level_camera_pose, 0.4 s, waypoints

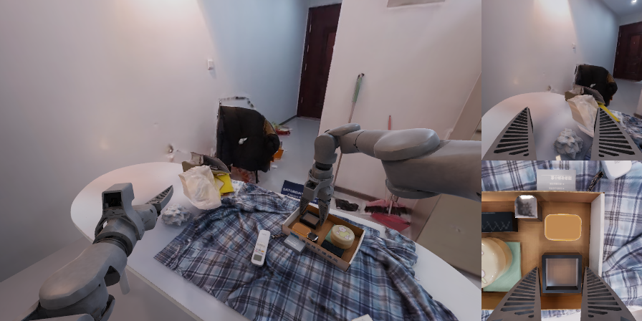R 288 578 607, 0 100 1, -74 -1 68, 79. L -280 350 481, -15 17 97, 99 0 16, 119. Base. Camera 605, 0 46 89, 100 1 0
R572644402500600501426499568079 L430587370485517597599500516119 B500500500

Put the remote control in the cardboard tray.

R572644401500600500426500567080
